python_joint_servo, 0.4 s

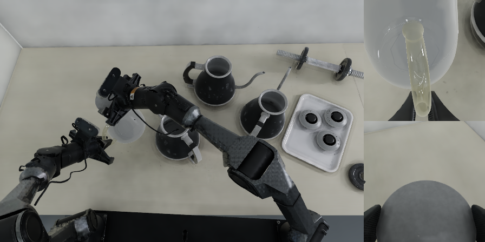R joints 53 131 -123 26 35 -31, 349 242 225, 28 76 -59, 94 -34 0, 88. L joints 20 77 -22 -67 33 111, 259 281 99, 53 -34 -78, -54 -84 0, 12. Camera 4 -2 869, 40 4 -92, 3 -100 -3
right.servo_j([0.920, 2.279, -2.138, 0.449, 0.609, -0.549])
right.gripper.move(0.088)
left.servo_j([0.352, 1.338, -0.389, -1.176, 0.580, 1.932])
left.gripper.move(0.012)

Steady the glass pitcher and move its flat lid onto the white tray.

right.servo_j([0.920, 2.273, -2.210, 0.414, 0.674, -0.504])
right.gripper.move(0.074)
left.servo_j([0.352, 1.338, -0.390, -1.175, 0.581, 1.932])
left.gripper.move(0.003)
